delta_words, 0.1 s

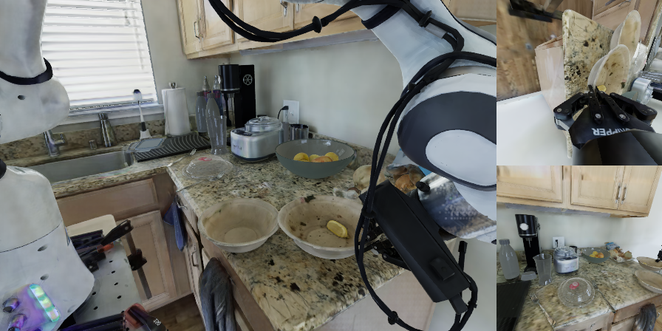R 199 313 375, -29 79 54, -40 -61 69, 7. Camera 410, -2 37 93, 100 5 0

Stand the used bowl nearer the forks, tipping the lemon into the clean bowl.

R right 1 up 8 near 3 cw 1 tipleft 1 close 1
